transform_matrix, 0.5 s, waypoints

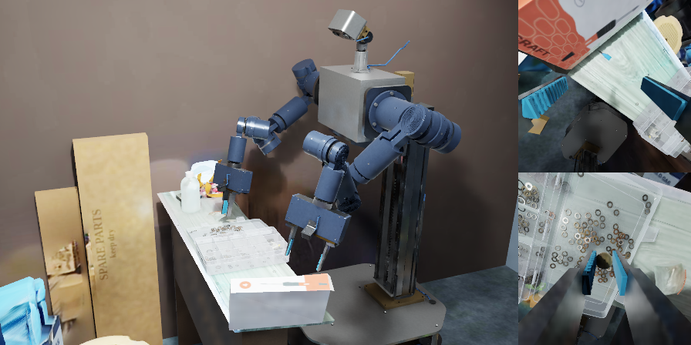R 467 -52 82, 24 16 -96, 33 -94 -7, 20. L 390 426 132, 30 -1 -95, 62 -75 20, 92. Camera 952 1616 860, -32 -88 -34, -94 34 0
right matrix: 0.912 0.332 0.240 0.467 0.300 -0.940 0.160 -0.052 0.278 -0.074 -0.958 0.082; gripper: 0.020
left matrix: 0.722 0.624 0.298 0.390 0.656 -0.755 -0.009 0.426 0.220 0.202 -0.954 0.132; gripper: 0.092

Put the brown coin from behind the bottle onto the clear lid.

right matrix: 0.816 0.564 0.127 0.376 0.531 -0.818 0.222 0.016 0.229 -0.114 -0.967 0.046; gripper: 0.016
left matrix: 0.723 0.624 0.298 0.389 0.656 -0.755 -0.010 0.424 0.219 0.203 -0.954 0.131
